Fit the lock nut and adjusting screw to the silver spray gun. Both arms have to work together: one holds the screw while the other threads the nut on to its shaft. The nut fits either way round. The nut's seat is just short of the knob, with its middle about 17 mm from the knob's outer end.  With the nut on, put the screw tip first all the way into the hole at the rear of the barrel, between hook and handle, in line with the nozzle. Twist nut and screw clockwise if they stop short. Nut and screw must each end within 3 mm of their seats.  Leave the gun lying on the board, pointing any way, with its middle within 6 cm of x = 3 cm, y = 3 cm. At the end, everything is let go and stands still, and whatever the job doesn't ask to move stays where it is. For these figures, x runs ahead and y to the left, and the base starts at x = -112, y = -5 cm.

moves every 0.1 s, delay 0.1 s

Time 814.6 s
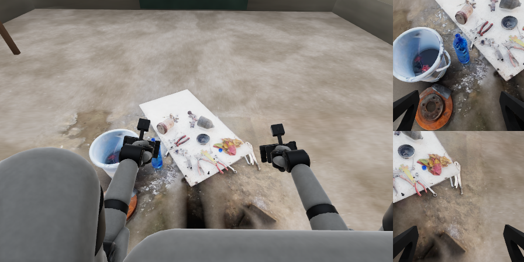C545 R586659384513567573598480502089e576604268 L449656386490567574598519496089e457603269

B519496500
B519496500
B519496500
B519495500
B519495500
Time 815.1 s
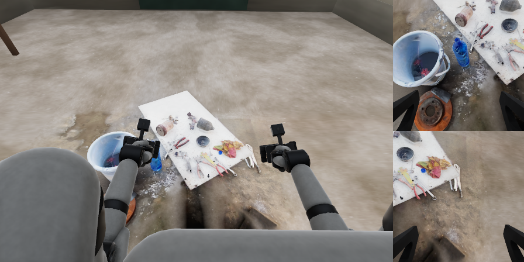C545 R584661383513567573598480501089e573605268 L447657387491567574598519495089e454604270

B520495500
B520496500
B520496500
B519496500
B519496500
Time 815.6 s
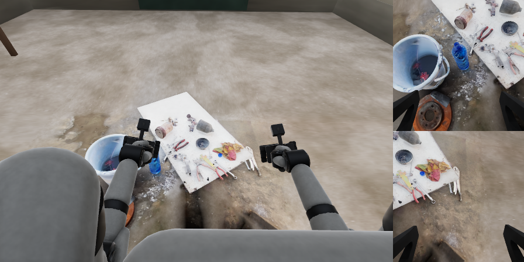C545 R583659383513567573598480501089e573603267 L446655386490567574598519495089e454602269

B519496500
B519496500
B519496500
B519495500
B519495500
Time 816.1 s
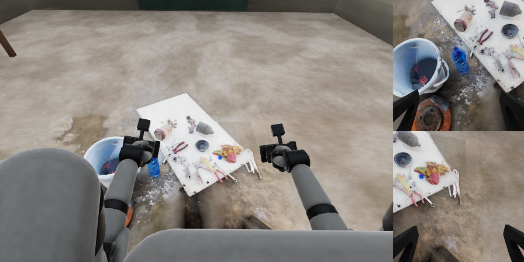C546 R585659379513567573598480502089e574604263 L448656382490567574598519496089e455603264

B519495500
B519496500
B519496500
B519496500
B519496500
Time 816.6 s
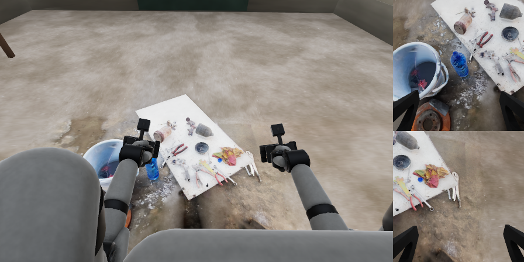C545 R588657388512567573598480502089e578601272 L451653390490567574598519496089e459601272

B520496500
B520496500
B520495500
B519495500
B519495500
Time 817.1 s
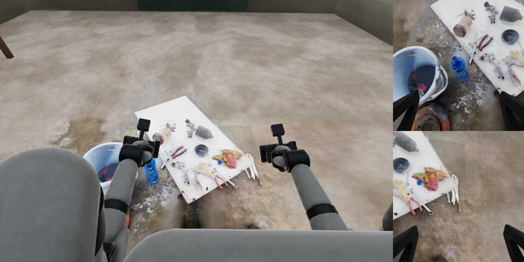C545 R584659385513567573598480502089e574603269 L447656387490567574598519496089e455603270

B519496500
B519496500
B519496500
B519496500
B519496500
